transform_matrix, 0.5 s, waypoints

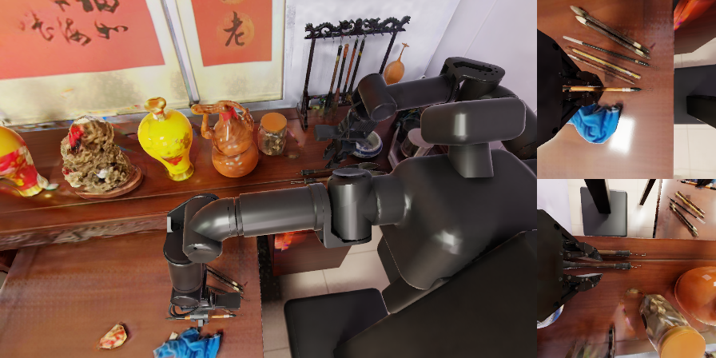R 389 116 312, 17 21 -96, 98 0 18, 31. L -48 619 53, -1 5 -100, -100 7 1, 9. Camera -285 424 1173, 58 -7 -81, -12 -99 0
right matrix: -0.037 0.985 0.171 0.389 0.978 0.001 0.208 0.116 0.205 0.175 -0.963 0.312; gripper: 0.031
left matrix: -0.072 -0.997 -0.008 -0.048 -0.996 0.072 0.054 0.619 -0.054 0.012 -0.998 0.053; gripper: 0.009

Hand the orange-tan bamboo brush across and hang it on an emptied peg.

right matrix: -0.036 0.985 0.170 0.389 0.978 0.000 0.210 0.116 0.207 0.174 -0.963 0.312; gripper: 0.032
left matrix: 0.425 -0.904 0.059 0.053 -0.889 -0.428 -0.160 0.536 0.170 0.016 -0.985 0.091; gripper: 0.000
